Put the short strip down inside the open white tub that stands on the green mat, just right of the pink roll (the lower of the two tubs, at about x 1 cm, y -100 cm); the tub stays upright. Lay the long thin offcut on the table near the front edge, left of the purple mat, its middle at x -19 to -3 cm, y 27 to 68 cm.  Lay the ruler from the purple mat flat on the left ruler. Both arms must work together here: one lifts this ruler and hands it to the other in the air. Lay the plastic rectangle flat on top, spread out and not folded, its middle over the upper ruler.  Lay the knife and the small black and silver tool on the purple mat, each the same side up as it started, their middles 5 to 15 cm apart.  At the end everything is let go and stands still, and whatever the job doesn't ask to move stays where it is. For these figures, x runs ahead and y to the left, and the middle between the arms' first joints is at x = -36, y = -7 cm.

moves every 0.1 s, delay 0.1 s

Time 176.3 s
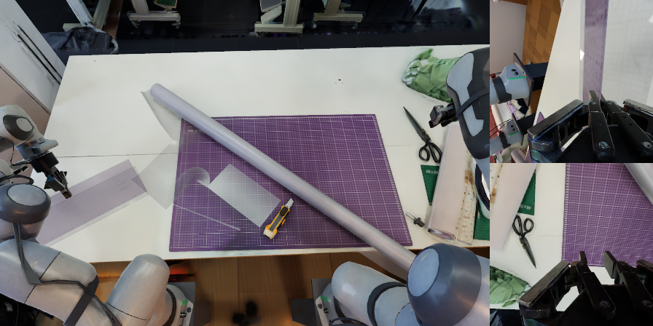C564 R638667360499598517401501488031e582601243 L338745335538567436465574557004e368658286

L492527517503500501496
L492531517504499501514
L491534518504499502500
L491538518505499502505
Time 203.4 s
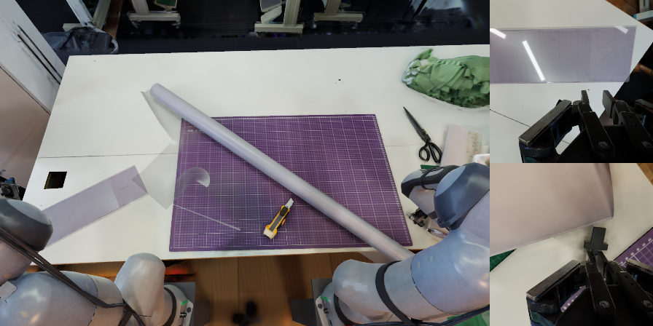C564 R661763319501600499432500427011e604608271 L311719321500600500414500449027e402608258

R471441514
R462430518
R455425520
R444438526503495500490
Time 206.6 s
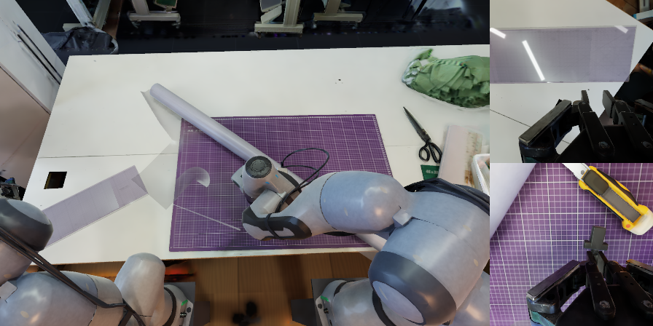C564 R512752323503600501504501400011e568604264 L311719321500600500414500449027e402608258

R496531494498501503490
R493525499499501503490
R490521501499501503490
R489518501499500503490
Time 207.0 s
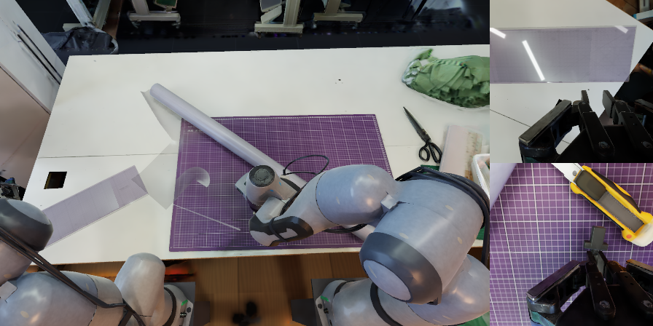C564 R514759322503600501503501400011e567606270 L311719321500600500414500449027e402608258

R488517501499500503490
R487513501499500503490
R487510501499501503490
R487508501
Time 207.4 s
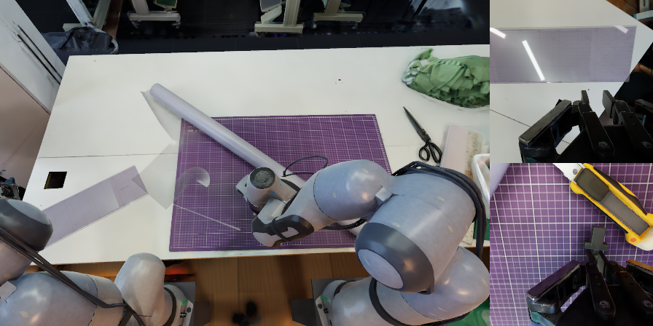C564 R514761321502600501503501400011e567607272 L311719321500600500414500449027e402608258

R487506502
R488506502
R488506502
R489506502
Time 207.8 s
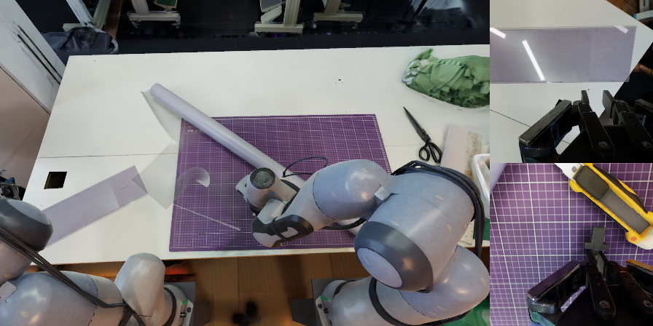C564 R513762321501600501503501400011e566607273 L311719321500600500414500449027e402608258

R491505502
R494504503
R496502502
hold
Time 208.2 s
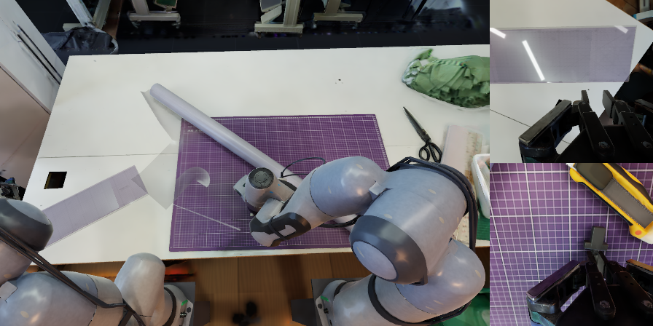C564 R511763322500600500503500400011e566608275 L311719321500600500414500449027e402608258

hold
R501499499
R502499499
R502499499
R502499499
R502499499
R502499499
R502499499
R502499499
R502499499
R502499499
R502499499
R502499499
R502499499
R502499499500500499518
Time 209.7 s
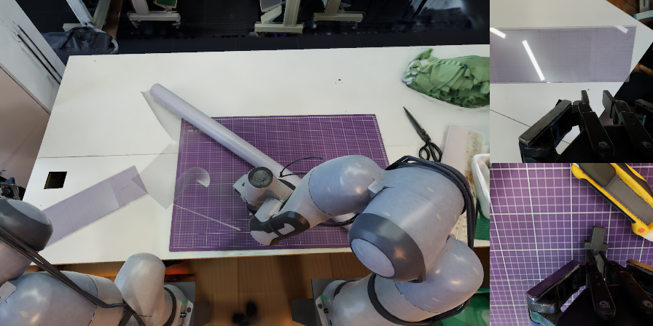C564 R511763322500600500503500400011e565609276 L311719321500600500414500449027e402608258

R502499499500500499518
R502499499500500499518
R502498499500500499509
R501498500
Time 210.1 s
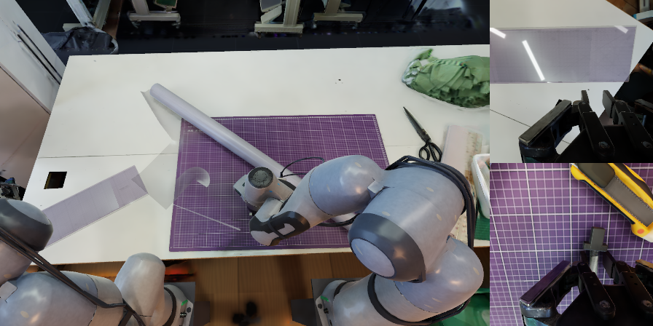C564 R511764322500600500503500400029e565609276 L311719321500600500414500449027e402608258

R500498500
R500498501
R500498501
hold
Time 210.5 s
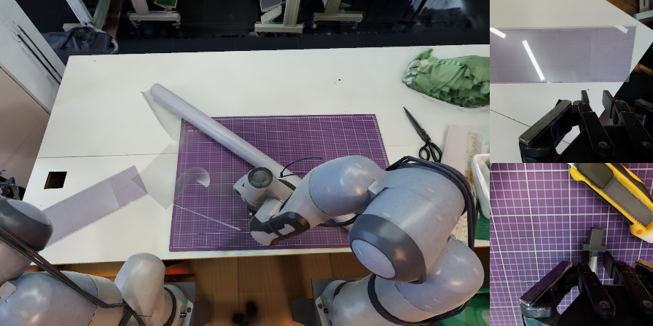C564 R511763322501600500503500400029e565608276 L311719321500600500414500449027e402608258

hold
hold
R499481500
R499462499
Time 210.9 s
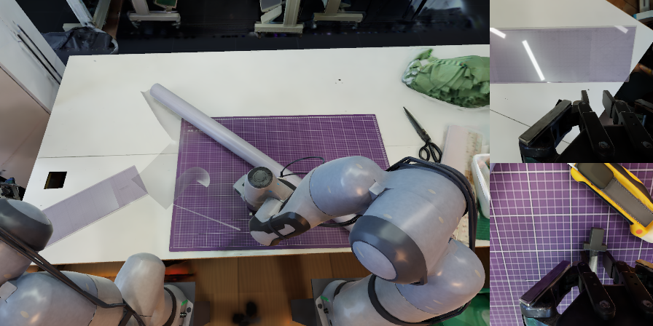C564 R511763322501600500502500400029e566607273 L311719321500600500414500449027e402608258

R489451494500504501505
R480446489501508501505
R463457478501518501518
R449470468501527501513
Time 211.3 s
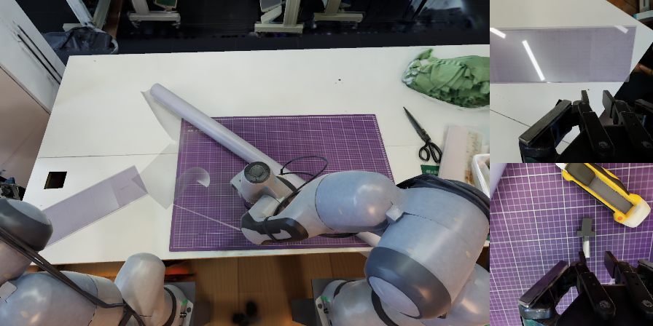C564 R507749319501600500493501400034e567604262 L311719321500600500414500449027e402608258

R447488468500528501518
R450502471498524502507
R466518485497515501506
R478531496497508501500
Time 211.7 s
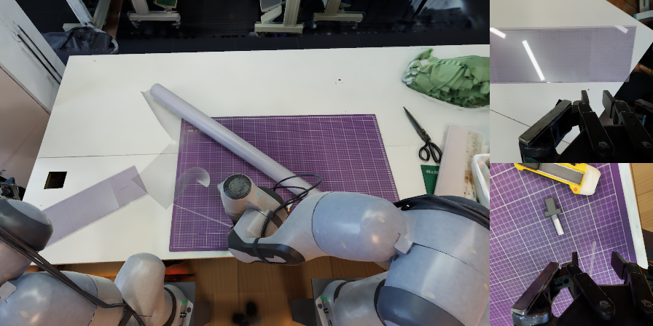C564 R495745309502600504467504406052e567603257 L311719321500600500414500449027e402608258

R484530502496503502500
R484525503496501503500
R485516505496500503500
R485509506497500503500
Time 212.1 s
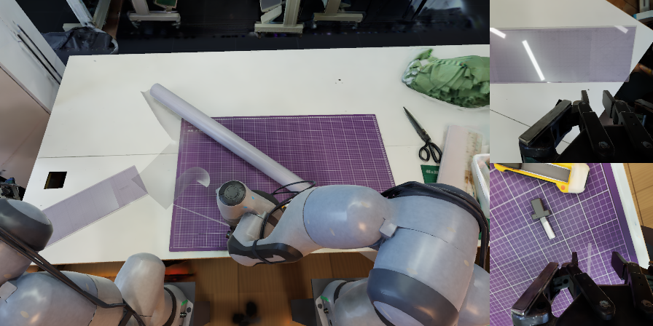C564 R494751308503600501464502407052e565605262 L311719321500600500414500449027e402608258

R486505506498500503500
R487505506
R489505505
R493506503
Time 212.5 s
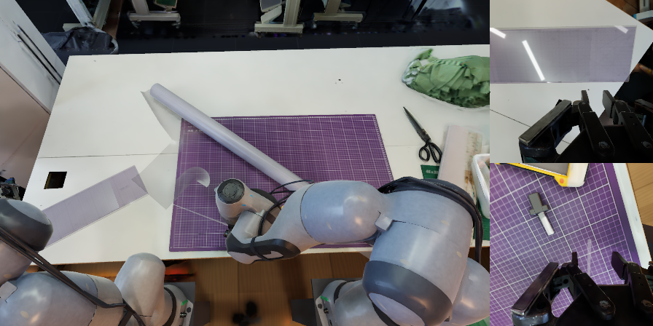C564 R492751309501600501464501407052e564605265 L311719321500600500414500449027e402608258

R496505502
R499503501
hold
R501498500
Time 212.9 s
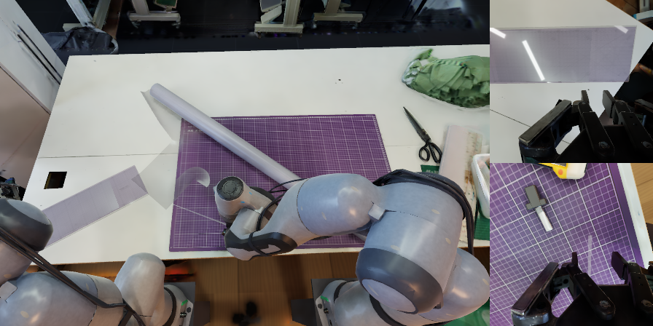C564 R491753309500600499464499407052e563606268 L311719321500600500414500449027e402608258

R501497499
R501497499
R502497499
R502497500
R503497500
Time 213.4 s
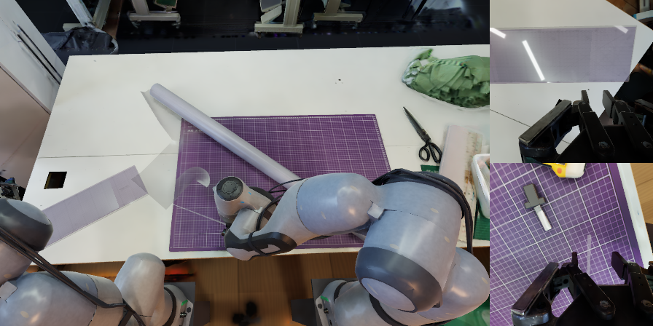C564 R490753309500600499464499407052e563606268 L311719321500600500414500449027e402608258

R503497501
R503497501
R503498500
R503499499
R503500498
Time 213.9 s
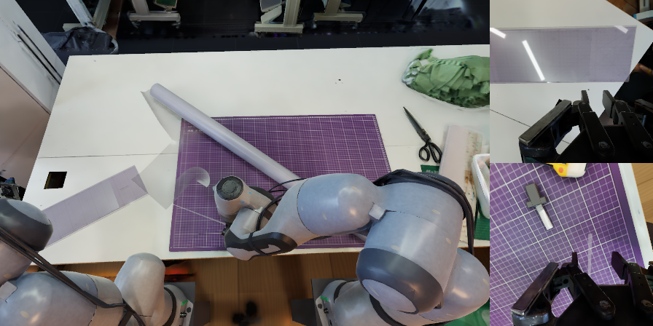C564 R490752310499600500464500407052e563606267 L311719321500600500414500449027e402608258

R503500498
R503501498
R503500498
R502500499
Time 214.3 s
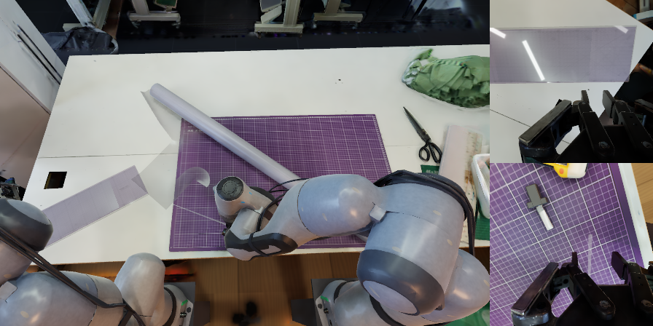C564 R491752309500600500464500407052e563606267 L311719321500600500414500449027e402608258

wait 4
R499503499
R499506499
R499508499
R499511500500500500491
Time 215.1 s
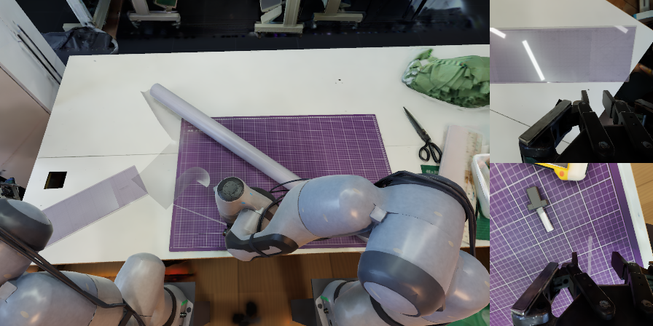C564 R491753309500600500465500406052e563606267 L311719321500600500414500449027e402608258

R497513500500500500491
R496514501500501500491
R495516501
R493518500
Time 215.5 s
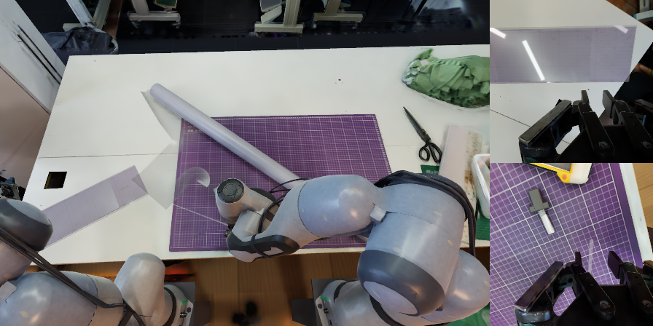C564 R493754309502600501467501406043e563606268 L311719321500600500414500449027e402608258

R492519500499503502500
R491519499499502502492
R490520499499502502492
R490519499499502502492
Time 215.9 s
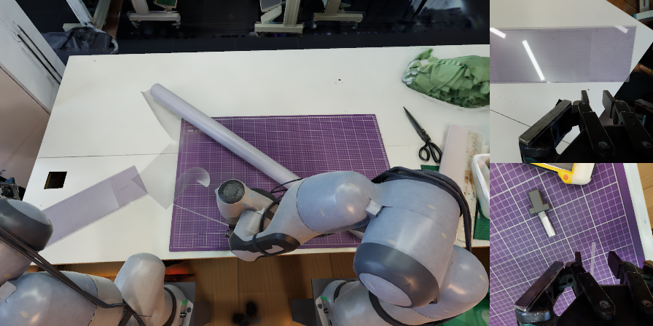C564 R493756309502600501467501406036e562607270 L311719321500600500414500449027e402608258

R489519499499503502495
R489519499499503502500
R489518499499503502500
R489517499
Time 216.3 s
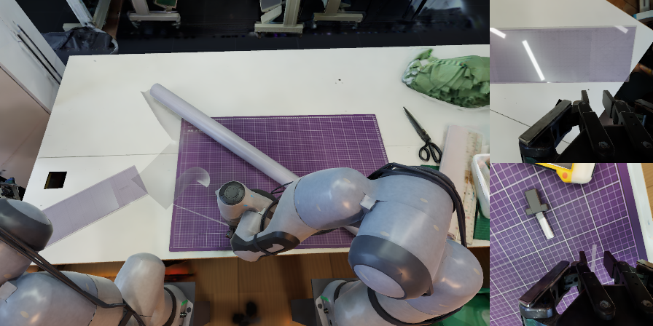C564 R493759309501600500467501406031e561608272 L311719321500600500414500449027e402608258

R489516500
R489515500
R489514501
R489514501
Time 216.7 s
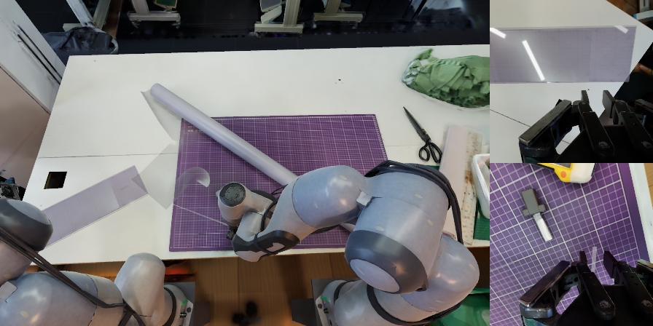C564 R493761309501600500466501406031e561609274 L311719321500600500414500449027e402608258

R489514501
R489515501
R488515500
R488515500
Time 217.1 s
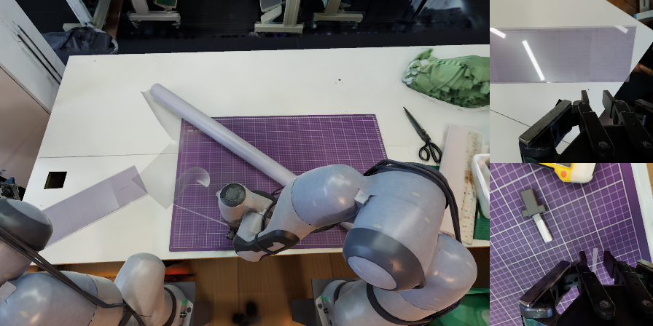C564 R493762309501600500466501406031e560609274 L311719321500600500414500449027e402608258

R488515500
R488515501
R488515502
R488516502
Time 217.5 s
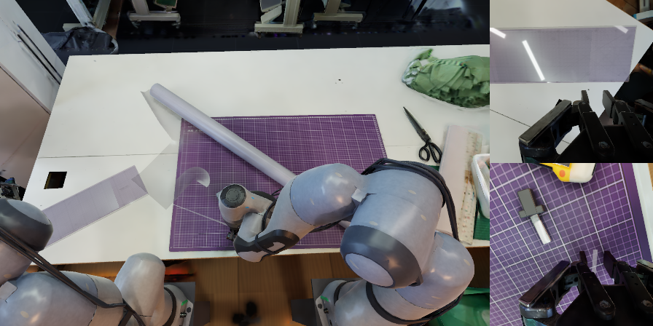C564 R493763309501600500466501406031e560610275 L311719321500600500414500449027e402608258

R488516501
R488516501
R488516501
R500500500500500500500
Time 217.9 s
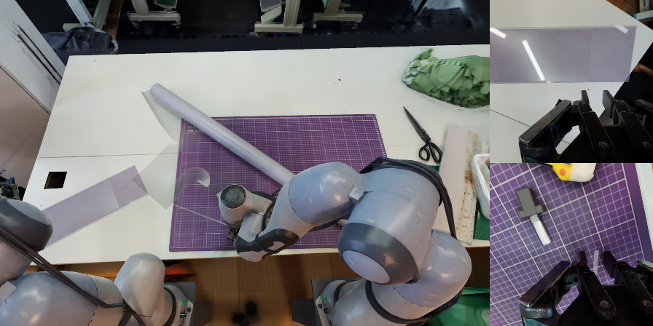C564 R493764309501600500467501406031e559610276 L311719321500600500414500449027e402608258

hold
hold
hold
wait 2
R500503500
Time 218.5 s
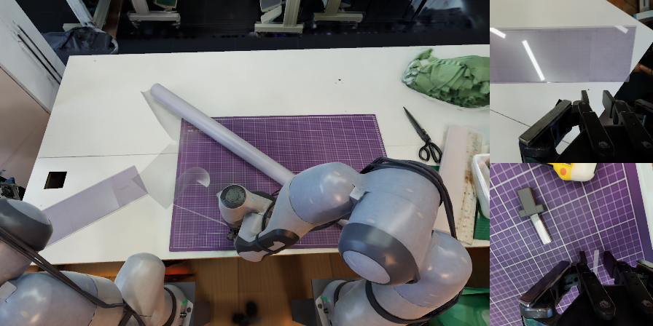C564 R493764309501600501467501406031e559610276 L311719321500600500414500449027e402608258

R500506500500502501500
R500509499
R500512499499503501500
R499511500499503502500
R498511501500503502500
R498511501500503502469
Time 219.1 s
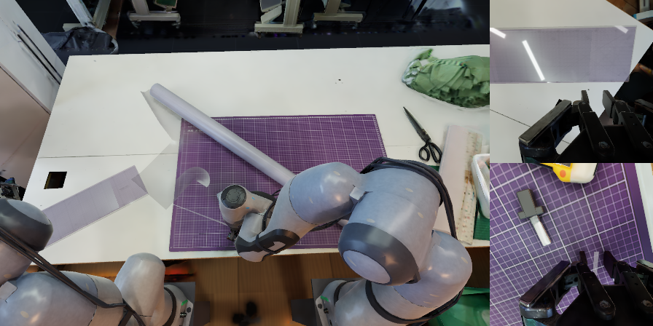C564 R494764309501600500467501406031e560610276 L311719321500600500414500449027e402608258

R499511500499503502469
R499511500499503501469
R500500500500500500500
R500500500500500500514
